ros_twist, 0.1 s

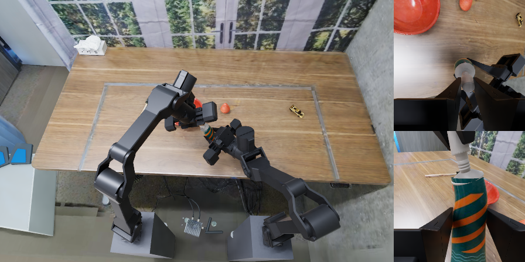R 338 -23 136, 63 69 -35, 77 -62 14, 36. L 338 15 210, 18 -44 -88, -1 -89 45, 13. Camera -96 2 934, 49 3 -87, 3 -100 -1

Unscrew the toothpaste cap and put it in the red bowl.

right_twist: {linear: {x: 0.000, y: 0.000, z: 0.000}, angular: {x: 0.00, y: 0.00, z: 0.00}}
right_gripper: {position: 0.000}
left_twist: {linear: {x: -0.003, y: 0.006, z: 0.009}, angular: {x: -0.01, y: 0.07, z: 0.09}}
left_gripper: {position: 0.000}
